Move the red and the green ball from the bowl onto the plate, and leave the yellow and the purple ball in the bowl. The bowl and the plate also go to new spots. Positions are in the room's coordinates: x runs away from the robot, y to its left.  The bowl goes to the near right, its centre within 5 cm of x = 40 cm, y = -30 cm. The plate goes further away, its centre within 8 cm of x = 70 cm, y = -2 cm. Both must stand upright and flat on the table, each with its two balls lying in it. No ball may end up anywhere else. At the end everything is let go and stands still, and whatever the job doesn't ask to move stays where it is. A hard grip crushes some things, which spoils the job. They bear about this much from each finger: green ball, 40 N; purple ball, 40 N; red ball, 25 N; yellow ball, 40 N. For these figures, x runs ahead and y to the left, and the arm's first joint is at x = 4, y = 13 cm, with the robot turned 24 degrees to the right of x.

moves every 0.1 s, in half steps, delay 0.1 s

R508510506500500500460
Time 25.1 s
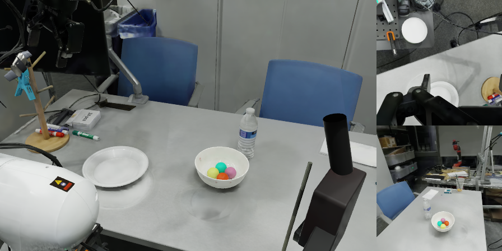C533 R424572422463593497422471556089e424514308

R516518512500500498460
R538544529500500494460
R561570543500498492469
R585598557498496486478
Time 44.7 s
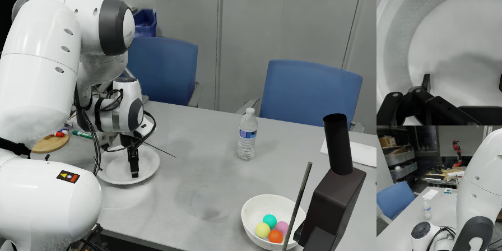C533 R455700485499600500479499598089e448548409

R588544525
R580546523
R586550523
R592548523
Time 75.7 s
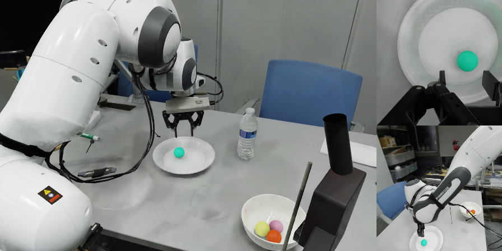C533 R500671498502600502401502489052e471545398

R574494347496494506500
R574506347500494506500
R574508351502494506500
R574506355504494504500
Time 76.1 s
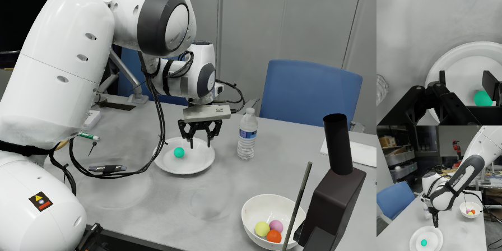C533 R512671477501600499401501488052e474536389

R576502359504494504500
R578500363504494502500
R580500365504494502500
R582500367504494502500
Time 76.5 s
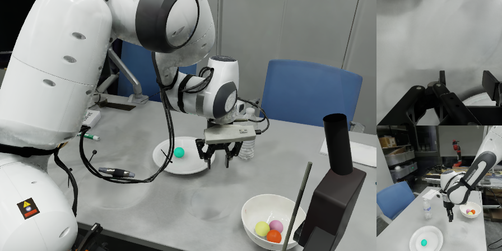C533 R525673454499600498401499487052e478531379

R582500369504494500500
R586500371504494500500
R586500371506494500500
R588500373506494500500
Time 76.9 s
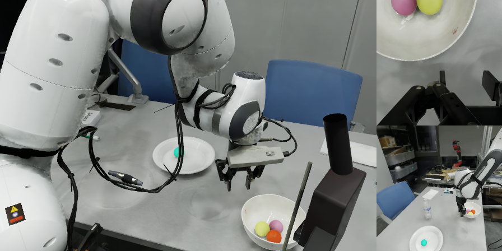C533 R538675431499600498401499485052e482528370

R592502373506494500500
R586502385504494500500
R581502397504494500500
R563500431504496500500
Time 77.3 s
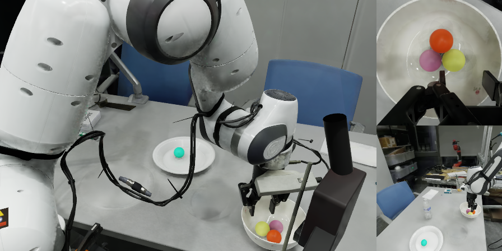C533 R551676410499600498401498484052e486527362

R547500459504496500500
R530500488506496500500
R520500506506496500500
R516500514504496498500
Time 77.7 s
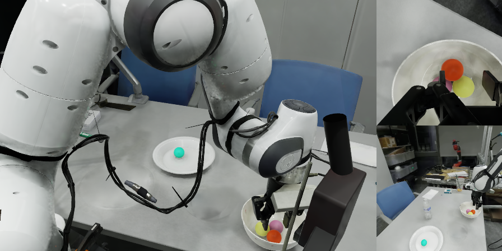C533 R556676400498600498401498484052e488527358

R516500516504496498500
R516500516504496498500
R514500514
R512500512
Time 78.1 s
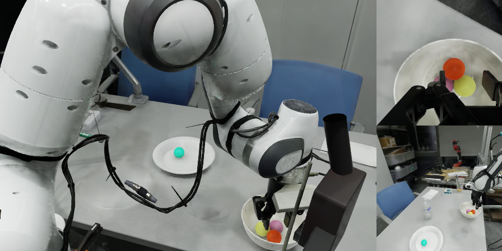C533 R557676401499600500401499483052e488527358

R510502510
R508504508
R504506504
R502506500
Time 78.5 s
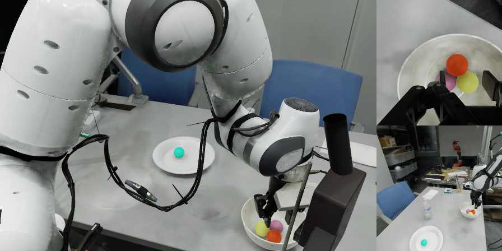C533 R558676402499600501402500482052e488528358

R502504496
R502500496
hold
hold
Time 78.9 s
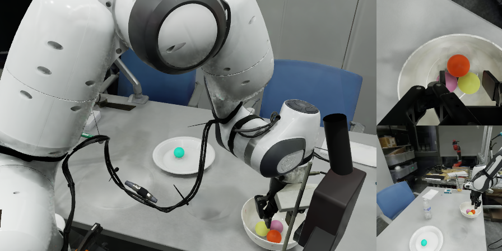C533 R558677402499600501402499482052e489528358

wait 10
R502508502
R508518504
R508544506
R510572506
R510586506
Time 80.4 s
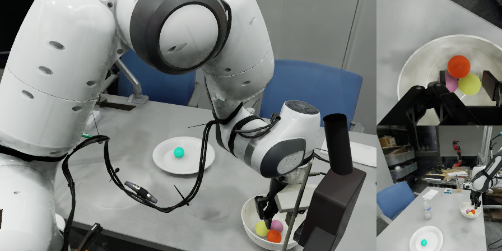C533 R558679402498600500402498482052e490530359

R512588508
R514574508
R514556508
R510536506
